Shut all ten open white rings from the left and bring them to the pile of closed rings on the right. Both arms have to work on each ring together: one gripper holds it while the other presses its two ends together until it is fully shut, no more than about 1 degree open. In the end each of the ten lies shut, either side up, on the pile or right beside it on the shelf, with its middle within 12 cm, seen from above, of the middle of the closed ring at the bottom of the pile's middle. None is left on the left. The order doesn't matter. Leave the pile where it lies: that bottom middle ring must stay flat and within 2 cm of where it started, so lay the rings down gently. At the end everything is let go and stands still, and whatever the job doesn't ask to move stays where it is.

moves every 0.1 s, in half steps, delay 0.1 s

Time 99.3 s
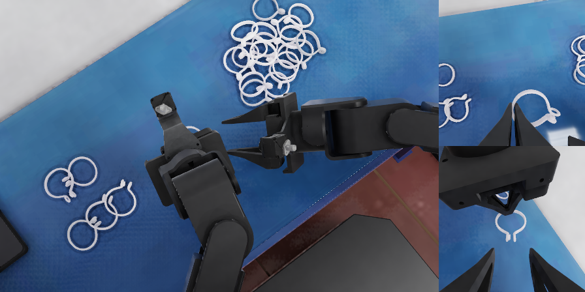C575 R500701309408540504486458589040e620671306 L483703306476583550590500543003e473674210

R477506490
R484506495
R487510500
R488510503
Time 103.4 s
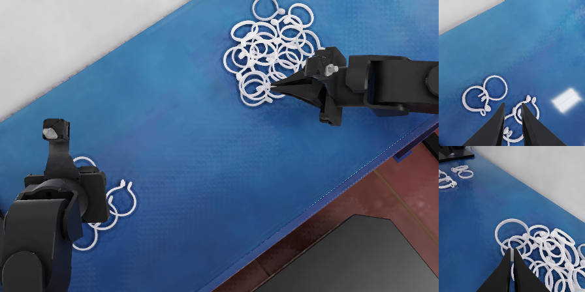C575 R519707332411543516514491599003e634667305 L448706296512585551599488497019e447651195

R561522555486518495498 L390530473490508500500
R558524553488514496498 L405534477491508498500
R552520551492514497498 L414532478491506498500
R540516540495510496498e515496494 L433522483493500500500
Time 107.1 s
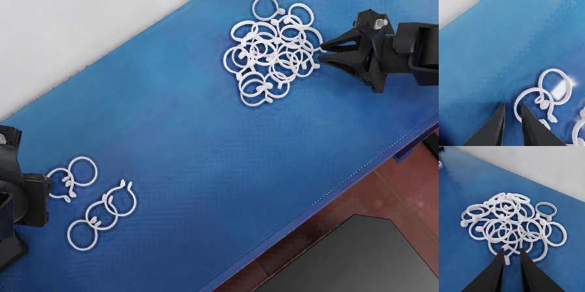C575 R538711347416549525527498596027e644662304 L431722297518588545598486487008e444646210

R468474439510500503513 L508502503501500498493
R460478430509500504500 L506504502
R445478417508502506500 L508504503
R440478413510502507500 L506502502
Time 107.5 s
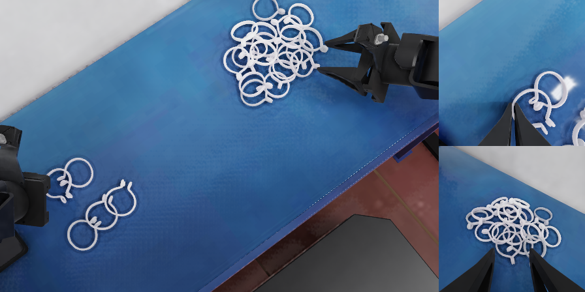C575 R535706342419547535531485594040e645664299 L431721297519587545598486487003e444646210

R437480403508500506500 L503496500
R439484407508500503500 L501488498
R440482410508500506500 L500466500
R440482413508502506500 L502448501
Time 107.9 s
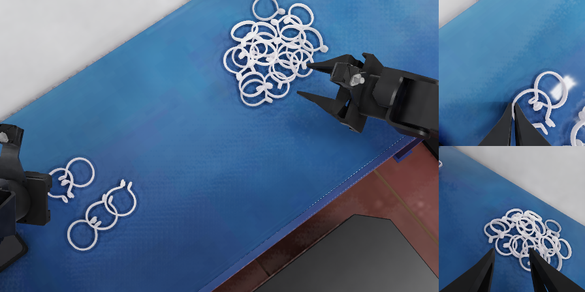C575 R526703329421543543534473590040e639672290 L433719298520588543598485487003e444647208

R443486413506502505500 L522444504506496499498
R443484413506500505500 L542450504508486496498
R459488435 L549470501506494495498
R461490441501500506500 L561474505506498495498
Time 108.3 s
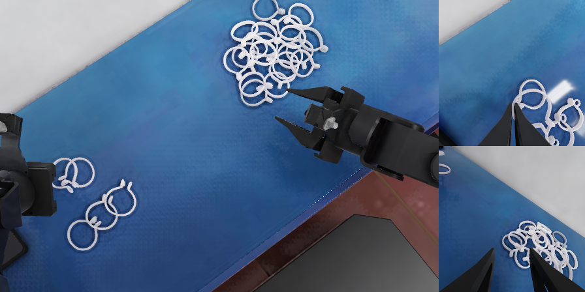C575 R519701319421540547536467587040e633677284 L439713299519587546598482493003e445648204

R463490445506504502500 L557470510506488495498
R456492435502500504500 L569472511509492494498
R453494430501500506500 L577476510509492492498
R460494440506502502500e461524449 L578472516509488492498
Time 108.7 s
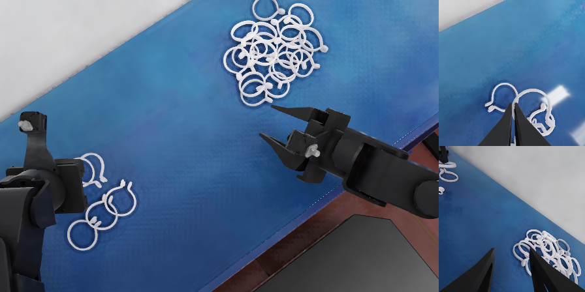C575 R513698313423534554539458582040e627681278 L448710300515585550598479506003e449654200

R459500437502500501500 L583472519510492493498
R459502437499502502500 L587474520510494493498
R461502446503502500500 L580474517510490493498
R459500447502502501500 L574476515509492492498e544544495
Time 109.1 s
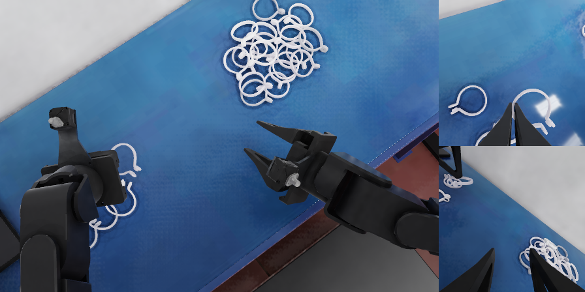C575 R507697307425532558540453578040e621683272 L462708303515583554596474513003e455660199

R460502450 L578476516509492492498e546544499
R462504457496500502500 L570476517509488492498
R465504464 L564476511509492494498
R470500470498498503500 L550482507508496496498
